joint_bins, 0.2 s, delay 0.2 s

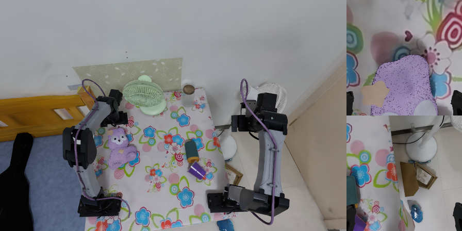R joints -14 74 91 -79 -6 -11, 272 -359 606, 47 0 -88, -2 -100 -1, 90. L joints -10 115 94 -64 -11 -20, 403 271 409, 12 16 -98, 20 -97 -14, 88. Camera -119 -37 1312, 53 -2 -85, -3 -100 0

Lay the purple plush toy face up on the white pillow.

128 128 128 128 128 128 255 129 135 123 137 125 130 255
